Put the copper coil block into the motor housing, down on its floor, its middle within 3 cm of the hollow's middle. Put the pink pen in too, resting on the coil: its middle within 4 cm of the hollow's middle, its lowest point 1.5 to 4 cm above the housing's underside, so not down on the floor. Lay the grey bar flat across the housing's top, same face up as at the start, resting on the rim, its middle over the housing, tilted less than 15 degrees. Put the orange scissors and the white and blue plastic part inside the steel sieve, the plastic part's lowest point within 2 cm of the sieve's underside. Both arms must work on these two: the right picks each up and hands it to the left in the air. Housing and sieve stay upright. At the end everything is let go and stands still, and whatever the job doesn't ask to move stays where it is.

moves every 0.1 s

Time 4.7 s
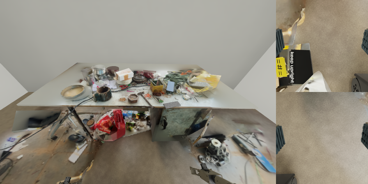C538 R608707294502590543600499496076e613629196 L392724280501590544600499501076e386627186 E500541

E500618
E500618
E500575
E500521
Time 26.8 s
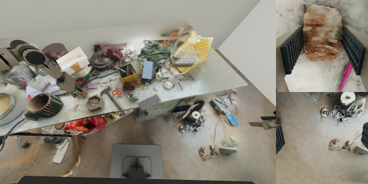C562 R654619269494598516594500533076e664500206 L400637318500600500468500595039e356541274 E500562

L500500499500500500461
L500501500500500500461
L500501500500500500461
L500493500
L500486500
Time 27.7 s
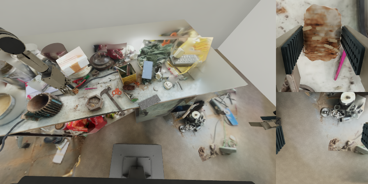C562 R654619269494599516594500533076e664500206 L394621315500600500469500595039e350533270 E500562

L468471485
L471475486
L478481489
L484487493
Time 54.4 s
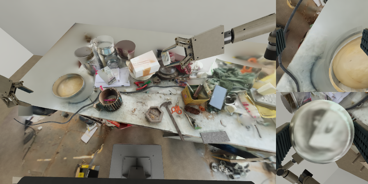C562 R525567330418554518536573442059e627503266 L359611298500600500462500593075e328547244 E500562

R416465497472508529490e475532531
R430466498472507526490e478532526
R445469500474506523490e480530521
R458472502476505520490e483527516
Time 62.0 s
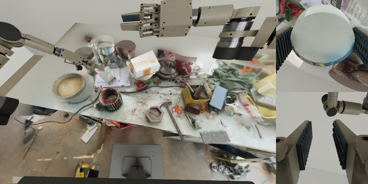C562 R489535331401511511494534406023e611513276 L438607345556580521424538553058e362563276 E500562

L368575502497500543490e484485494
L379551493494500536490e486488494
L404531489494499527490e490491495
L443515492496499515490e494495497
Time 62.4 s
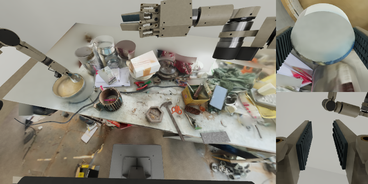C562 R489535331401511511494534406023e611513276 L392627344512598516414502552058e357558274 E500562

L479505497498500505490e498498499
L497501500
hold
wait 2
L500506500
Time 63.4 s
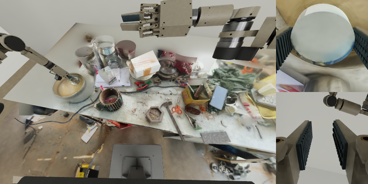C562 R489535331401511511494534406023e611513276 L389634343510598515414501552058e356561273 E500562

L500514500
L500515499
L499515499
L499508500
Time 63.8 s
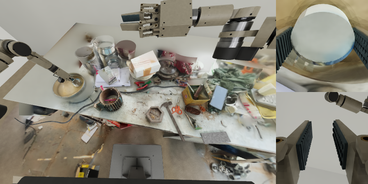C562 R489535331401511511494534406023e611513276 L389639343510598515414501552058e357563273 E500562

L500502500500500501514
L500501500500500501510
L500500500500500500508
hold
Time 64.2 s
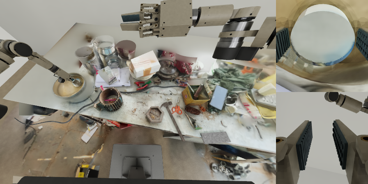C562 R489535331401511511494534406023e611513276 L389639343509599515414500552068e357563273 E500562

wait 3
L500494500
L500488500
L500479499500500500494
L499472498500499500494
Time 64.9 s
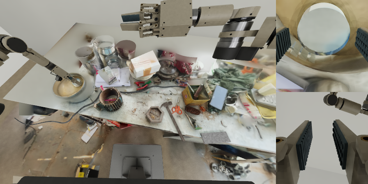C562 R489535331401511511494534406023e611513276 L389633343509599514414500552065e356560273 E500562

L497476496
L496484494
L498492497
L499498500
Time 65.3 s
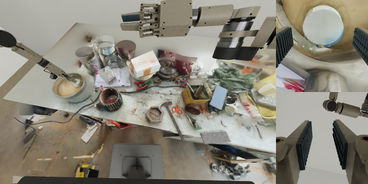C562 R489535331401511511494534406023e611512276 L388627341509599515414500551062e354558273 E500562

hold
hold
R498507495501499498500e499498499
R492528482504496490500e494494497
R489556465508493480500e487489494
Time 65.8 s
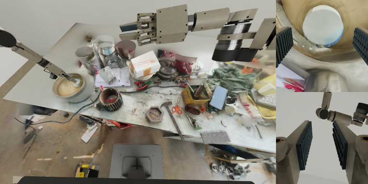C562 R487545325403522507502538408023e608511275 L388627341509599515414500551062e354558273 E500562

R495580453512490473500e481484490
R509598449516486467500e476481487
R530609453519484462500e472480484
R555610463522484459500e471480481
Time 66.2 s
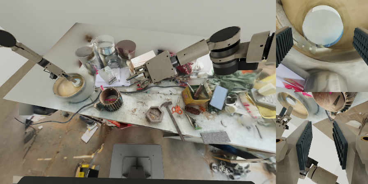C562 R495589304427569501544547424023e598503269 L388627341509599515414500551062e354558273 E500562

R579600477523483459500e471480478
R596583490522482459500e471482476
R606562503521483461500e472485476
R606539511519484465500e475487476
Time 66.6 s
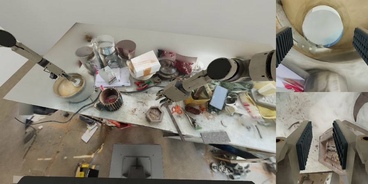C562 R537621301478596515585527454023e586496260 L388627341509599515414500551062e354558273 E500562

R598520515515486469500e479490479
R582507515512489475500e483493482
R561499511508492482500e487495486
R535497506504496489500e493497492
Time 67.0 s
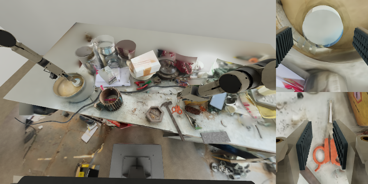C562 R569624305508596528595501470023e579493253 L388627341509599515414500551062e354558273 E500562

R512499503502499496500e498499497
R502500501
hold
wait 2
R502516503e499510511
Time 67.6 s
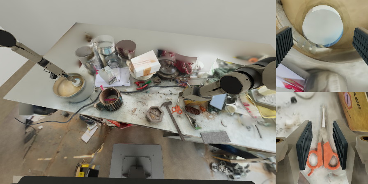C562 R570625306509595530596500470023e578494254 L388627341509599515414500551062e354558273 E500562

R504545506e494531529
R504550504e492536530
R502526499e496519514
R500505499
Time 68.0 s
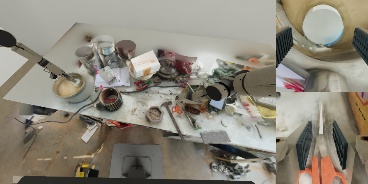C562 R572639308509595530596500470023e577503262 L388627341509599515414500551062e354558273 E500562

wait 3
R500501500
R500502500
R500503500
R500503501
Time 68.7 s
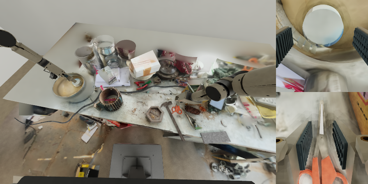C562 R571640308509595530596500470023e577504262 L388627341509599515414500551062e354558273 E500562

R500502501
R501502501
R501503501
R500503500
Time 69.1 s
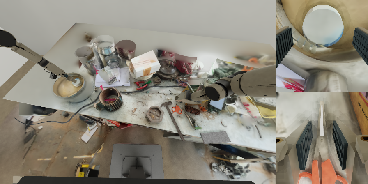C562 R572641308509595530596500470023e577505263 L388627341509599515414500551062e354558273 E500562

R500502500
R500502501
R500503501
R500500500 B500500500
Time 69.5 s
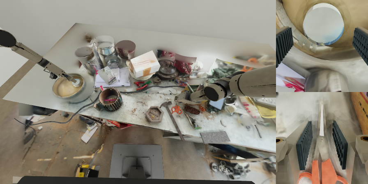C562 R571641309509595530596500470023e576505263 L388627342509598515414500551062e354558273 E500562

hold
R500496498
R500497498
Re500500500
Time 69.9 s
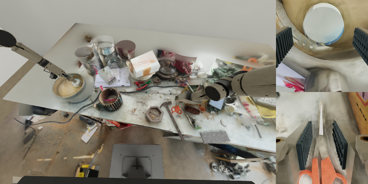C562 R571640308509595530595500470023e576504262 L388627342509599515414500551062e354558273 E500562

R500502500
R500503500
R500503501
R500503501
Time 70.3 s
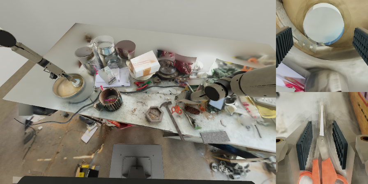C562 R571640309509595530595500470023e576505263 L388627342509599515414500551062e354558273 E500562

R501504500
R501504500
R500503500
R500500500
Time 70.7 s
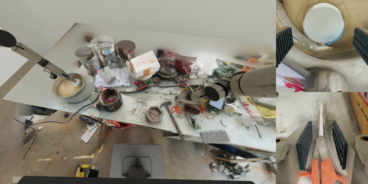C562 R571641308509595530596500470023e576505263 L388627341509599515414500551062e354558273 E500562

R500500500
hold
hold
hold
hold
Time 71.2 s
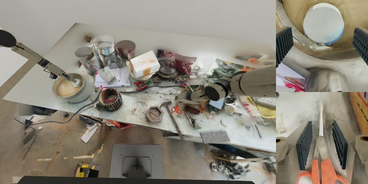C562 R571640308509595530596500470023e576505263 L388627341509599515414500551062e354558273 E500562

R500501500500500500478
R500501500500500500478
R500497499499500500487
R500493500499500500490
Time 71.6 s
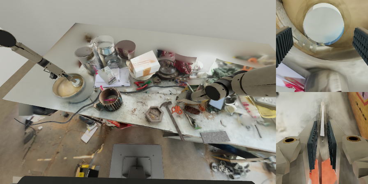C562 R571639308509595529595500470010e577503262 L388627341509599515414500551062e354558273 E500562

R500484501500500500490
R500477500500500500490
R500469501
R500463501
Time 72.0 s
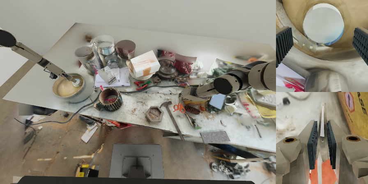C562 R572628308509595529595499470010e579496257 L388627341509599515414500551062e354558273 E500562

R499464501
R499467501
R500475502
R500482502
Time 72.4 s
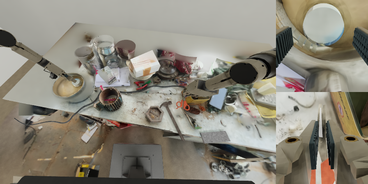C562 R572615308509595529595500470004e582489250 L388627341509599515414500551062e354558273 E500562

R500492501501500500493
hold
hold
hold
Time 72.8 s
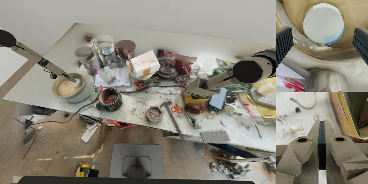C562 R571614308509595530596500470000e582488248 L388627341509599515414500551062e354558273 E500562

hold
R500500500500500500522
R500500500500500500522
R500500500500500500518
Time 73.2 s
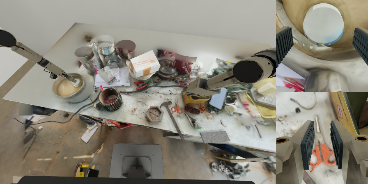C562 R571614308509595530595500470019e582488248 L388627341509599515414500551062e354558273 E500562

hold
hold
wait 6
R499508501e500504506
R499526504500496500500e498515519
